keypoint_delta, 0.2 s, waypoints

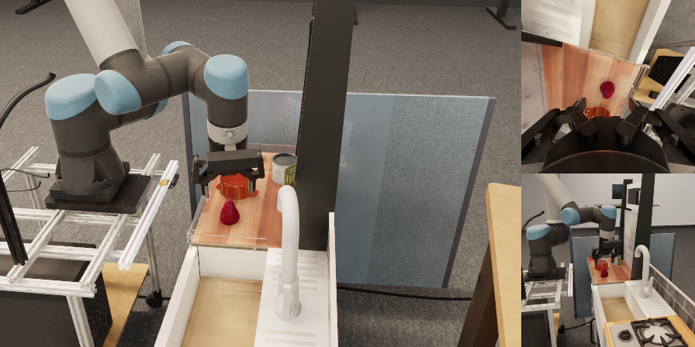R -66 590 870, -3 98 18, -99 0 -17, 85. Camera 668, 0 53 85, 100 0 0

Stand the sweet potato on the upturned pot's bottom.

R500503500505500498496500495
